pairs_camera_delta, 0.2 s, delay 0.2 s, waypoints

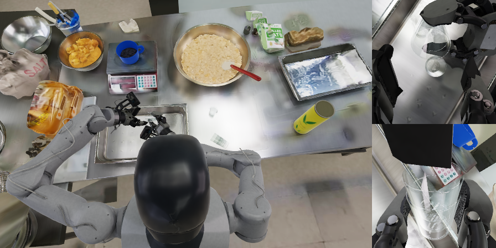R -176 -40 1142, -61 -69 38, 52 -71 -47, 51. L -218 -32 1085, 64 -4 77, 57 69 -44, 70. Camera 1209, -2 -36 -93

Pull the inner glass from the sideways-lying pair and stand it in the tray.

R: position x=+0 y=-1 z=+0 rotation rx=-0.4 ry=-0.2 rz=+0.5 grip=-41 | L: position x=+14 y=-1 z=+18 grip=+1
